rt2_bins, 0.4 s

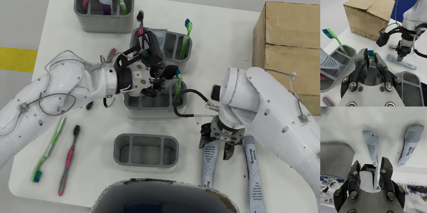R 386 -109 76, -33 13 -94, -12 -99 -9, 54. L 523 3 177, 26 -90 -34, -92 -33 19, 16. Camera 143 -5 1283, 27 3 -96, 11 -99 0

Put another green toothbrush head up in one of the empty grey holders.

0 128 128 128 128 128 128 127 129 128 128 128 128 128 185
